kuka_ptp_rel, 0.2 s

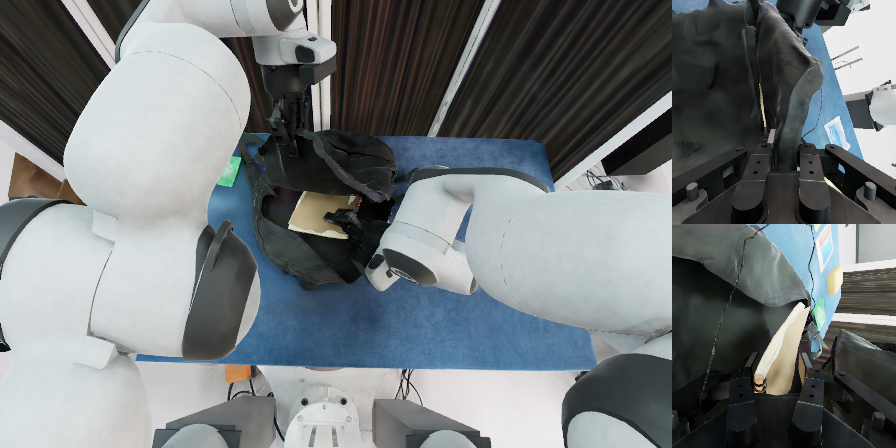R joints -11 17 28 -142 126 145 62, 479 -11 89, 45 70 -55, 32 45 83, 41. L joints -24 40 19 -68 -21 75 59, 579 74 241, -53 -9 -85, -81 36 47, 11. Camera 189 -3 834, 36 -1 -93, 3 -100 2

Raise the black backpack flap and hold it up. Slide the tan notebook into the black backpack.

R: PTP_REL {A1 2.80, A2 0.24, A3 0.81, A4 2.52, A5 -0.36, A6 9.80, A7 3.71}
R: GRIP(47.1)
L: GRIP(0.3)
